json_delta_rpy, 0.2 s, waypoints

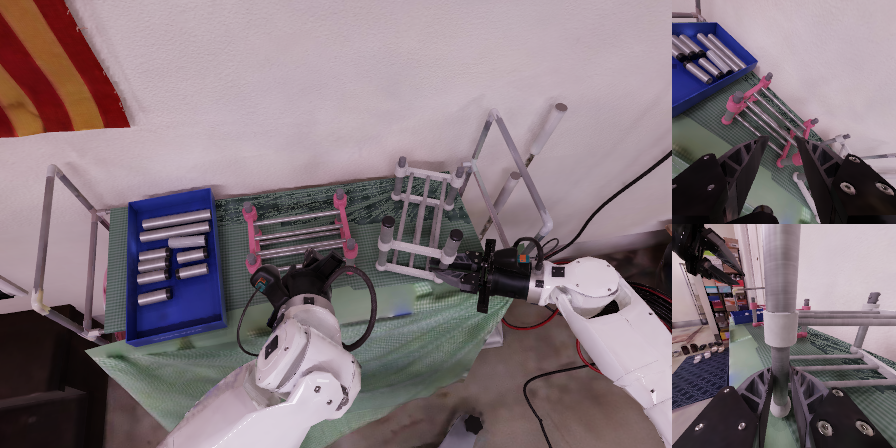R 567 -124 41, 41 88 -22, 90 -43 -6, 16. L 565 129 171, 80 -3 -60, 39 -72 57, 41. Camera 264 126 813, 49 -8 -87, -16 -99 0

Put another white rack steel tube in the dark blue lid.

{"right": {"position": {"x": 2.5, "y": -2.7, "z": 0.9}, "rotation": {"roll": 0.2, "pitch": 0.0, "yaw": 0.9}, "grip": 0.00}, "left": {"position": {"x": -21.0, "y": -73.8, "z": 11.2}, "rotation": {"roll": 8.1, "pitch": -5.9, "yaw": -9.0}}}
